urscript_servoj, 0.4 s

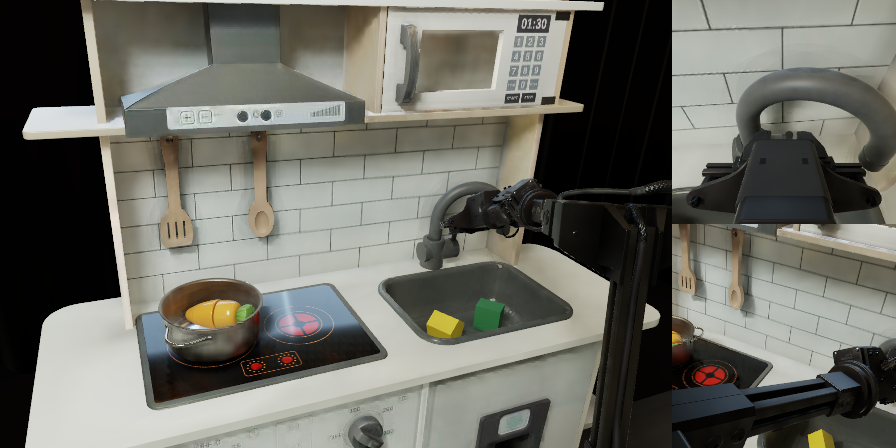R joints -28 13 5 50 22 -59, 435 -184 138, 85 -12 -50, -15 -99 0, 20. Camera -198 337 466, 83 -40 -39, -42 -91 3
servoj([-0.4932, 0.2274, 0.0829, 0.8801, 0.3786, -1.0344])
rq_move(156)

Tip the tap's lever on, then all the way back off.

servoj([-0.4764, 0.2790, 0.0340, 0.8578, 0.3756, -1.0102])
rq_move(157)
